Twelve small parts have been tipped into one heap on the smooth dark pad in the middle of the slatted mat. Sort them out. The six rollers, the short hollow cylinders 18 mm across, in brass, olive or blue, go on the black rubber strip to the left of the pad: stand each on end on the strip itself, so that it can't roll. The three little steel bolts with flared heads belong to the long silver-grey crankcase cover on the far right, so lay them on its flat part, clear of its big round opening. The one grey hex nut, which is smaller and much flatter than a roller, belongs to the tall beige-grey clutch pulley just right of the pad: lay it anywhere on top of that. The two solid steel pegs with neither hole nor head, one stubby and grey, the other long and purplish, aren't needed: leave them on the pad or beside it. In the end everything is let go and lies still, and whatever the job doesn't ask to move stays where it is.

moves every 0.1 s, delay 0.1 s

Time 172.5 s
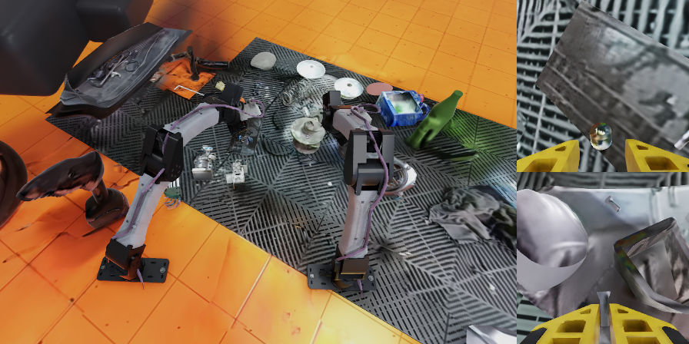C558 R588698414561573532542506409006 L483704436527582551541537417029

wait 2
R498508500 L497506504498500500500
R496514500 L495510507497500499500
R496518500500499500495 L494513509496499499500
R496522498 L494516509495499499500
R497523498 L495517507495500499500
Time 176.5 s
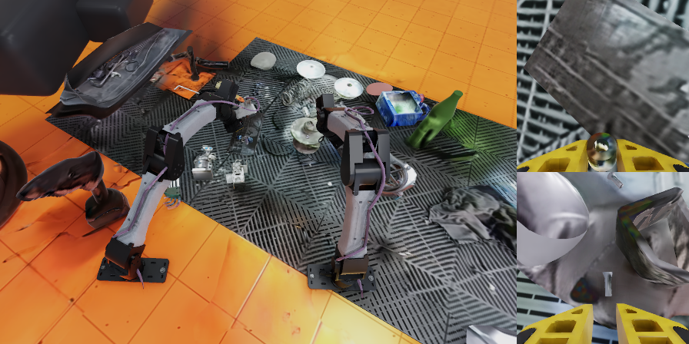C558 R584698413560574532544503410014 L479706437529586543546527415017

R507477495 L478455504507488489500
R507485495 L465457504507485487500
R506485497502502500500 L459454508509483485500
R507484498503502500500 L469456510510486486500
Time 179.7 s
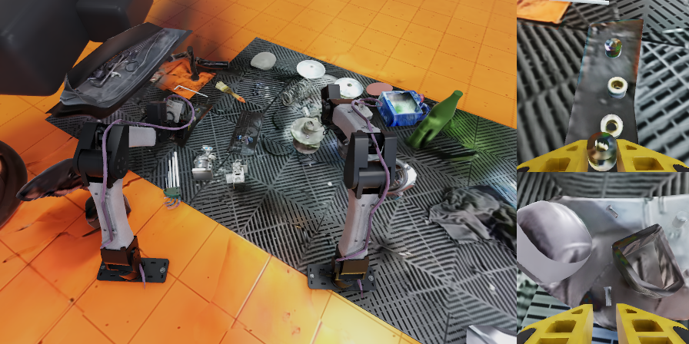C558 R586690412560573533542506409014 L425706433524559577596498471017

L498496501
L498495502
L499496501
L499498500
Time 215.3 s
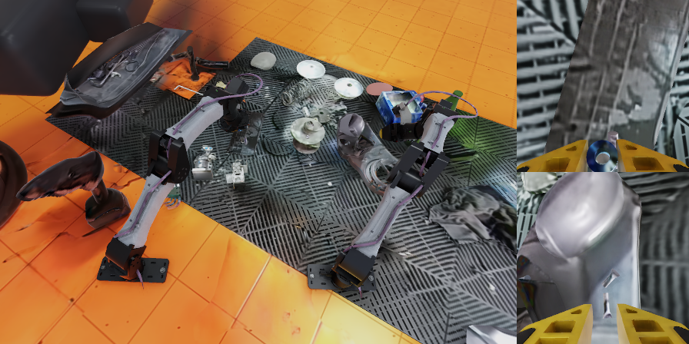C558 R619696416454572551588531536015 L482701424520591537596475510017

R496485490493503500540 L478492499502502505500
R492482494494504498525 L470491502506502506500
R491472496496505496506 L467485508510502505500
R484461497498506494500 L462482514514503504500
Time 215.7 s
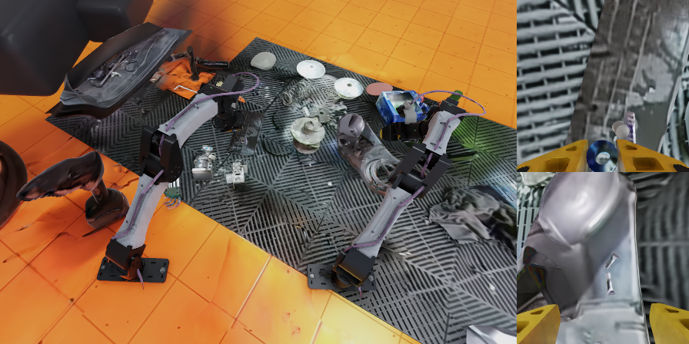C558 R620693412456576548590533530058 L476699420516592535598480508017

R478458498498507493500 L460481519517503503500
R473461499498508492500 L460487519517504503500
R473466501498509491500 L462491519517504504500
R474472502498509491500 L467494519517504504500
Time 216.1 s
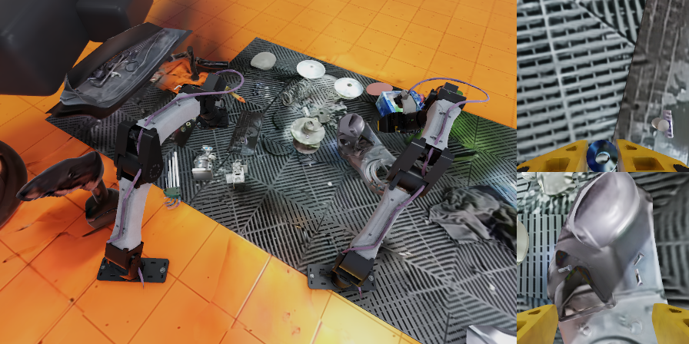C558 R612680410464581547593527524059 L463694420515589543598482504017

R473476502498510491500 L466496518517504504500
R472478502498511491500 L464497518517504504500
R471479502497511491500 L461496518517504504500
R470481503498511490500 L458497519518504504500
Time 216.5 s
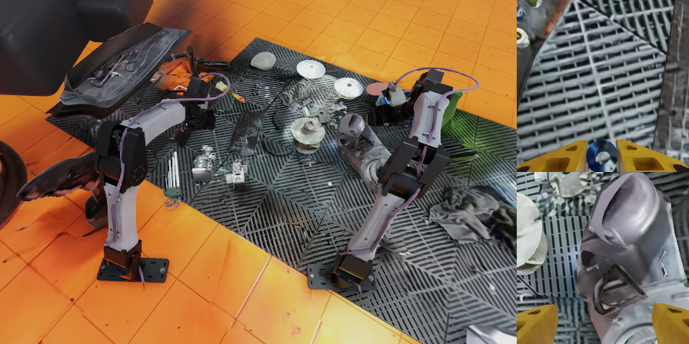C558 R600671408475585546597520516059 L451694421513585551599485499017

R469485503498511490500 L458499518519505504500
R467489500498512490500 L459501518519506504500
R473499502498512490500 L462504518519506504500
R480507504499511491500 L468504518518506503500
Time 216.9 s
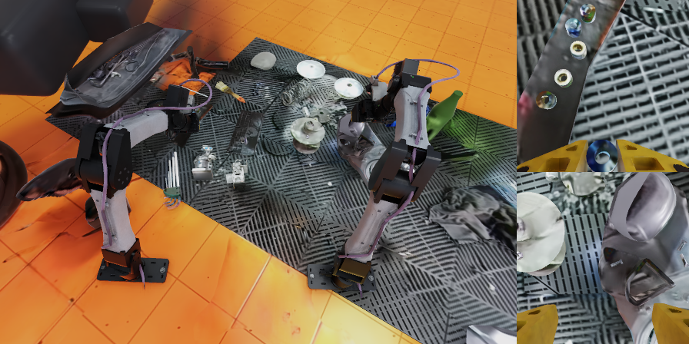C558 R586667406486589543599511509059 L436696422510579560599490496017

R489512505500511492500 L474504516517506502500
R494512507501510493500 L480502515516506502500
R498506508503508494500 L486498514514506501500
R501498510504505496500 L491498513513505501500
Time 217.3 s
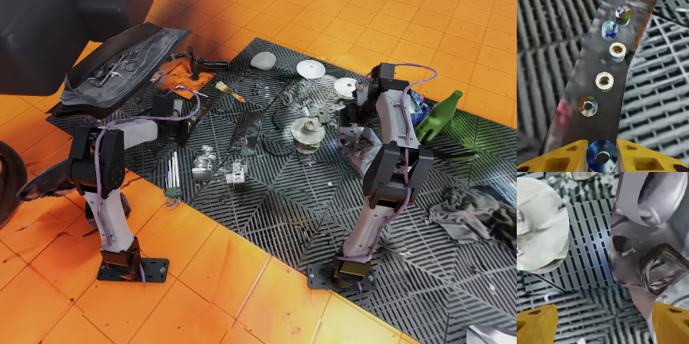C558 R580672404496592539600504501059 L426701423510574567600494492017

R503494510505503497500 L495499512512504501500
R504493510505502498500 L496503509510503501500
R503493509505502498500 L496505507509503501500
R502494509504501499500 L495506507508502501500
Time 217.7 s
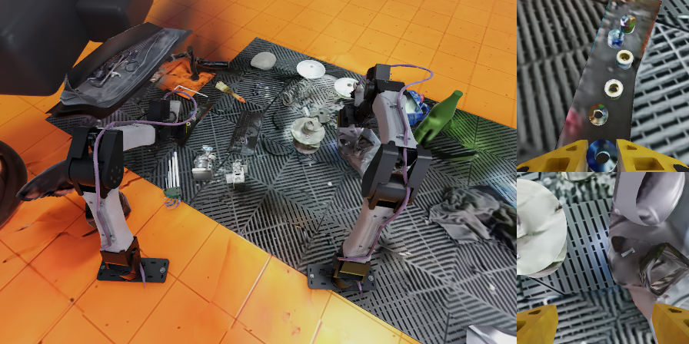C558 R579672405498592540600502499059 L424701424511569572599496489017

R502494508504501499500 L494508507507502501500
R501495507504500499500 L494509507506502501500
R501496506503500499500 L495510506505502501500
R500497504 L496511504504501500500
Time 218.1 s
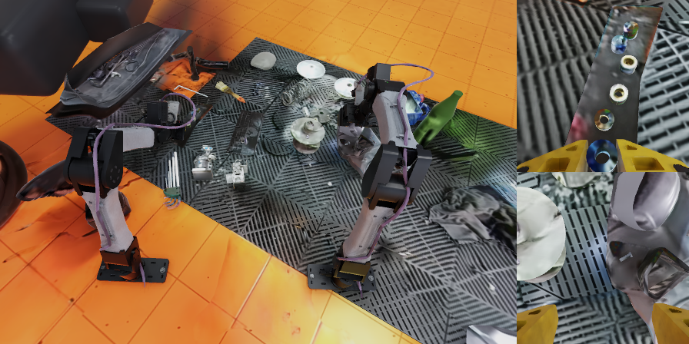C558 R580672406499591542600502498059 L423701425511565575599497487017

R500498502 L498512503
R499498501 L498512502
L498512503
L498512502
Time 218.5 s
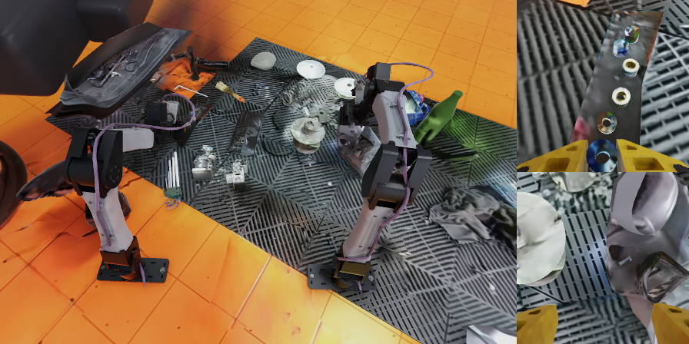C558 R580671407500590543600501498059 L422701426512564576599498487017

L498512502
L499511501
L500507501
hold
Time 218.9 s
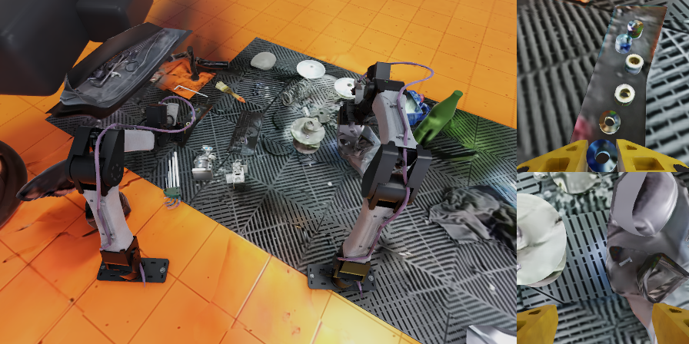C558 R580671407500590544600501498059 L422704426512563576599498487017

hold
hold
hold
hold
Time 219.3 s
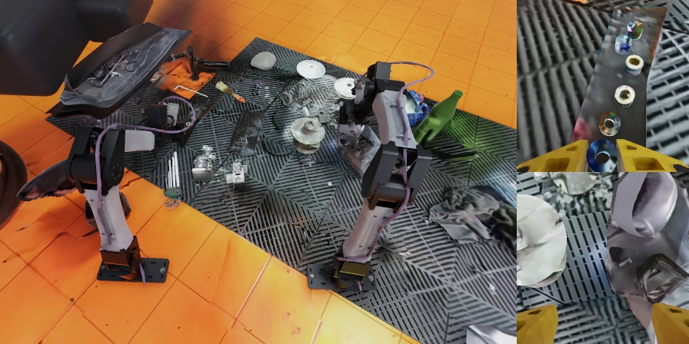C558 R580671407500590544600501498059 L422704427512563577599498486017

L500506498
L500512497
L500515496
L500516497
L500511499
L501506501
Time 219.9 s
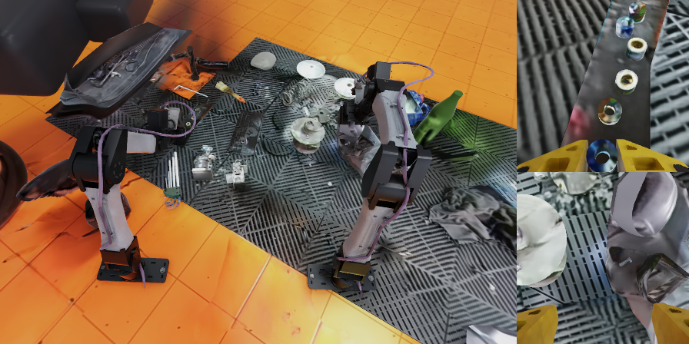C558 R580671407500590544600501498059 L422709425512564576599498487017

L501503501
L501502501
hold
hold
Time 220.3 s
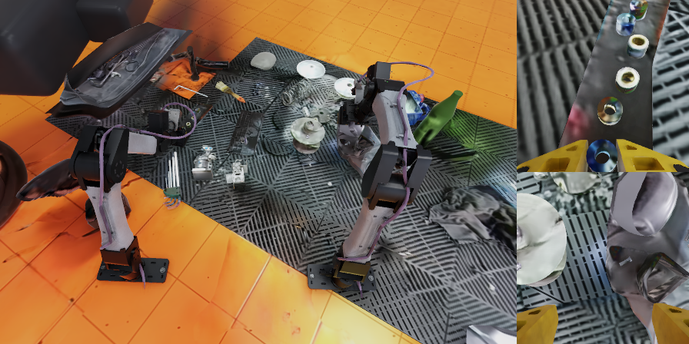C558 R580671407500590544600501498059 L422710425512563577599498486017

L500502499500500500514
L500502499500500500509
L501502499
hold
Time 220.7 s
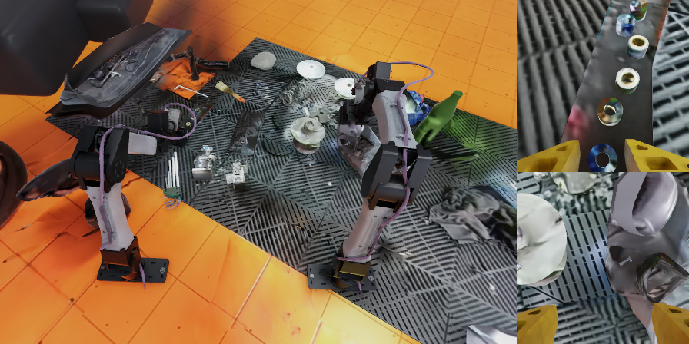C558 R580671407500590544600501498059 L422710425512563577599498486027

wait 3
L500500499
hold
L499495497
L498489494
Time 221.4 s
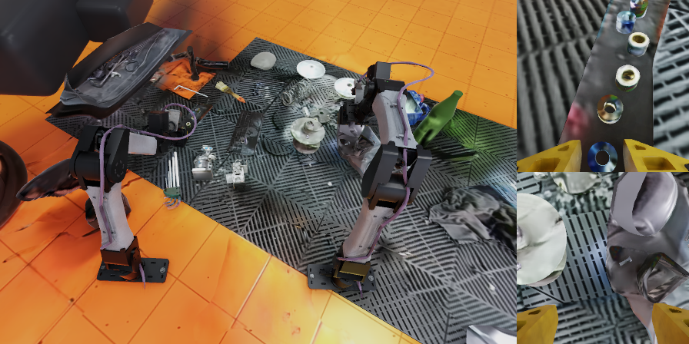C558 R580671407500590544600501498059 L422710425512563577599498486026

L498484492
L498478491
L498470491502500500534
L498467492502500500534
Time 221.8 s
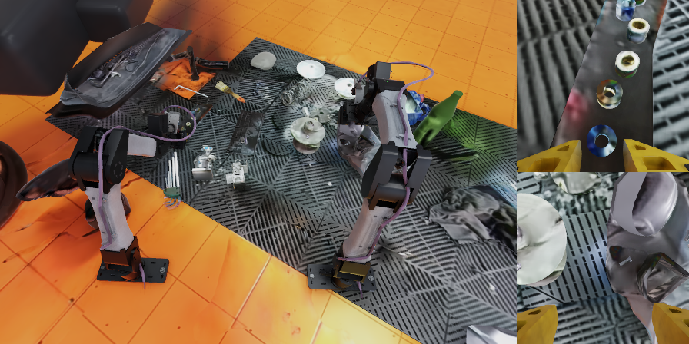C558 R580671407500590544600501498059 L421711423512564576599498487034

L499467490499502501519
L500468487496503502500
L510463488489508503500
L521454493485511504500
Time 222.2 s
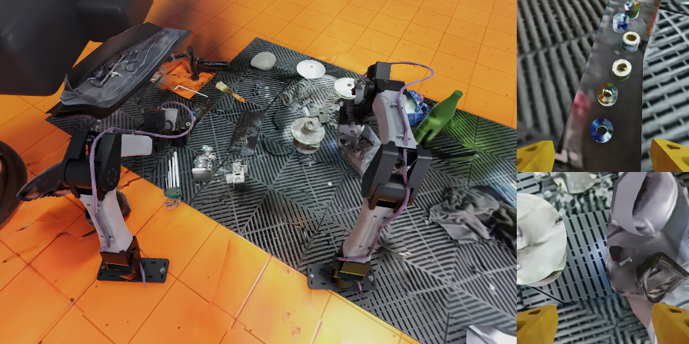C558 R580671407500590544600501498059 L421704420512566574599498485060

L528451500484513505500
L532457496482513505500
L531475489479512506500
L526492486476511506500
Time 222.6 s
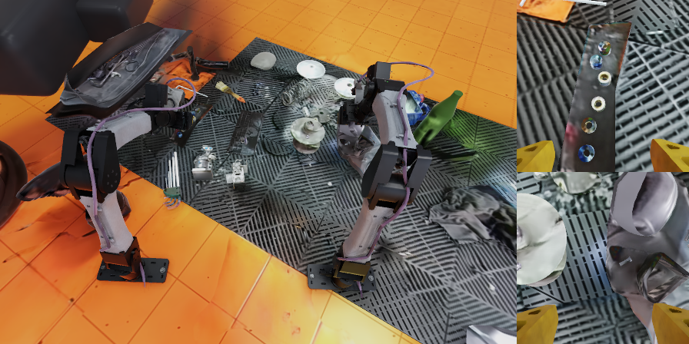C558 R580671407500590544600501498059 L429686426517572568597500475060

L522503485475510507500
L519503485476509506500
L512501484482507505500
L506501482488505503500
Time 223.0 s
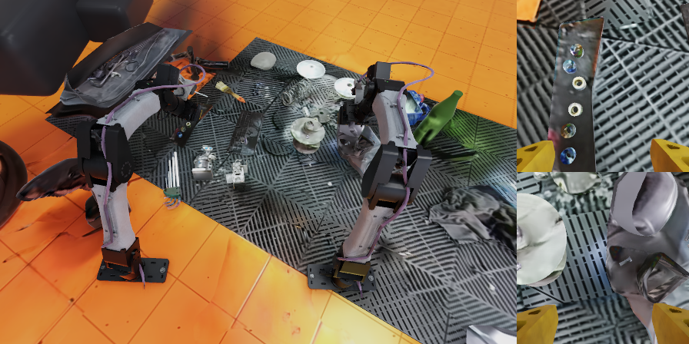C558 R580671407500590544600501498059 L436684428519583553594499467060

L501503481491503502500
L501501486494502501500
L501499490496501500500
L502497492497501500500
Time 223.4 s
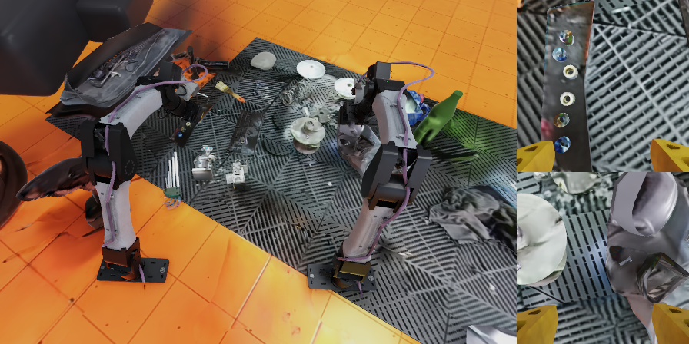C558 R580671407500590544600501498059 L437685425519586547594499465060

L502497494
L502495496
L502494499
L502493501
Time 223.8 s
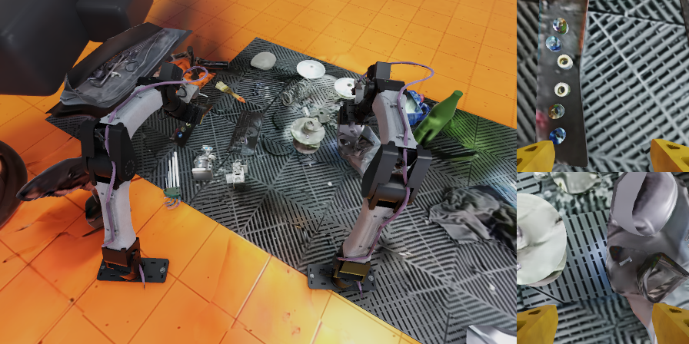C558 R580671407500590544600501498059 L437686423519588543593498464060

L501493502
L500494502
L500495501
L500496501
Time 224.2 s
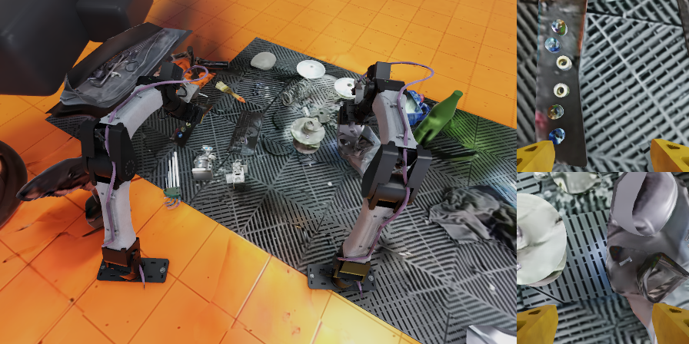C558 R580671407500590544600501498059 L438685423519588543593497464060

L500496501
L500496501
L500496501
L500496501
L500496501
L500496501
L500496501
L500497501
L500498501
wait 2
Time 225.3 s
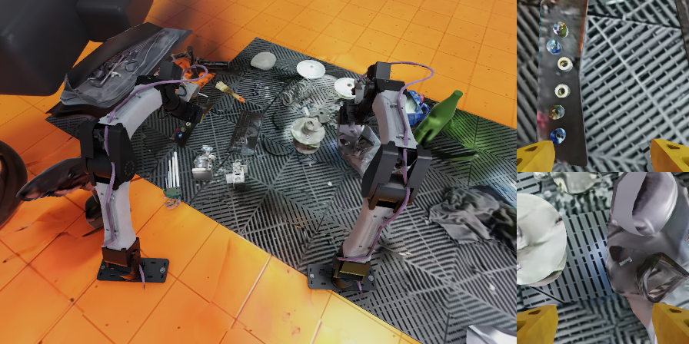C558 R580671407500590544600501498059 L438684423519588544593498464060

hold
hold
hold
hold
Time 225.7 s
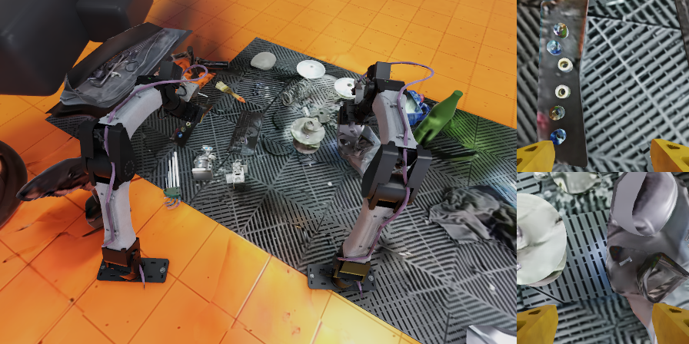C558 R580671407500590544600501498059 L438684423519587544593498464060

hold
hold
hold
hold
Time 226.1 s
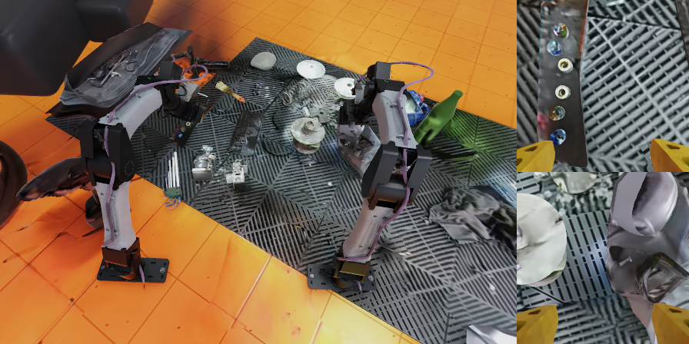C558 R580671407500590544600501498059 L438684423519587544593498464060

hold
hold
hold
hold
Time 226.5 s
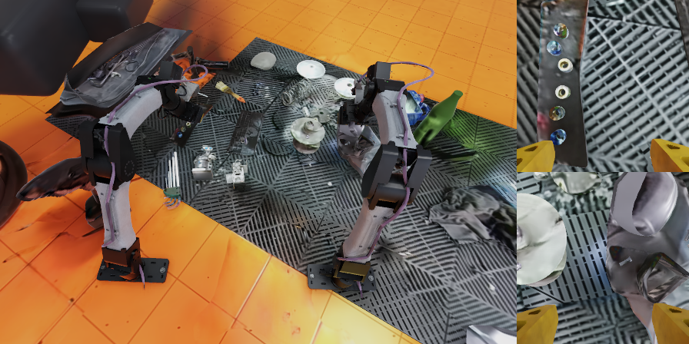C558 R580671407500590544600501498059 L438684423519587544593498464060

done
